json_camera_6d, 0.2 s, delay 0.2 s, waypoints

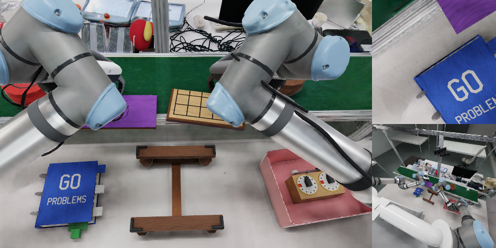R 115 -79 758, -28 74 61, -39 -67 63, 81, tips -31 82 209, -28 177 208, -24 122 123, -45 121 109, -64 116 91. L -235 -71 735, 23 74 64, 27 -68 68, 79, tips 37 83 204, 31 176 204, 26 121 120, 47 120 105, 66 113 87. Camera 623, 5 -53 -85
{"right": {"position": [0.115, -0.079, 0.758], "rotation": [-0.876, 0.057, -0.479, -0.390, -0.668, 0.634], "gripper": 0.081, "thumb": [-0.031, 0.082, 0.209], "index": [-0.028, 0.177, 0.208], "middle": [-0.024, 0.122, 0.123], "ring": [-0.045, 0.121, 0.109], "little": [-0.064, 0.116, 0.091]}, "left": {"position": [-0.235, -0.071, 0.735], "rotation": [-0.934, -0.012, 0.357, 0.270, -0.677, 0.684], "gripper": 0.079, "thumb": [0.037, 0.083, 0.204], "index": [0.031, 0.176, 0.204], "middle": [0.026, 0.121, 0.120], "ring": [0.047, 0.120, 0.105], "little": [0.066, 0.113, 0.087]}}

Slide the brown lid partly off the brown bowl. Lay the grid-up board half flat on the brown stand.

{"right": {"position": [0.156, -0.136, 0.727], "rotation": [-0.873, 0.050, -0.485, -0.387, -0.675, 0.628], "gripper": 0.080, "thumb": [-0.031, 0.081, 0.209], "index": [-0.028, 0.178, 0.208], "middle": [-0.024, 0.122, 0.123], "ring": [-0.045, 0.121, 0.109], "little": [-0.064, 0.116, 0.091]}, "left": {"position": [-0.216, -0.086, 0.690], "rotation": [-0.912, 0.176, 0.371, 0.165, -0.671, 0.723], "gripper": 0.078, "thumb": [0.037, 0.083, 0.204], "index": [0.031, 0.176, 0.204], "middle": [0.026, 0.121, 0.120], "ring": [0.047, 0.120, 0.105], "little": [0.066, 0.113, 0.087]}}
